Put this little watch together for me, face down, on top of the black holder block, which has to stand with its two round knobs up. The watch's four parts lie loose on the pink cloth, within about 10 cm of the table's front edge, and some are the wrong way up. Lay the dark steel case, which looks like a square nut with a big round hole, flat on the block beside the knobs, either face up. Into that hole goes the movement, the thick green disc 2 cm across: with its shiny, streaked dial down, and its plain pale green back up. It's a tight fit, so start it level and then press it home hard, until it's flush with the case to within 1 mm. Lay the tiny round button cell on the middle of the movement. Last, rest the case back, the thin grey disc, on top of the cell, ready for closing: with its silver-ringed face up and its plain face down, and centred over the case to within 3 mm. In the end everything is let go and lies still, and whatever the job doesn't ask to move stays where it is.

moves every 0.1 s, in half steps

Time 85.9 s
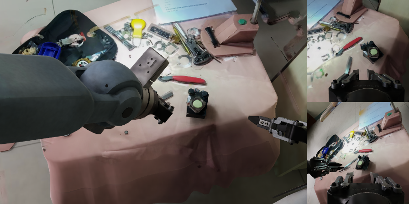C562 R557676337443561555580558518040e683601270 L514696351537585537572499430020e428576285

L403524457496500501500e453504422
L413528460496498501500
L431530472497498503500
L440532475
L459528484
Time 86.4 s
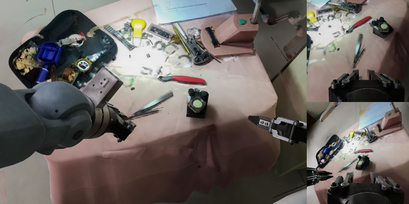C562 R557676337443561555580558518040e683601270 L496702344535586536572499431020e420576273

L465532485e493516480
L482524489e497518489
L491518496
L500508500
hold
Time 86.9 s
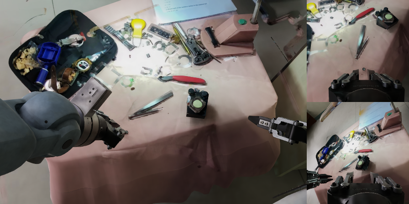C562 R557676337443561555580558518040e683601270 L492707342535587536573499431020e419578271

hold
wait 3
L504506501
L507510504
L509516506
L506518508
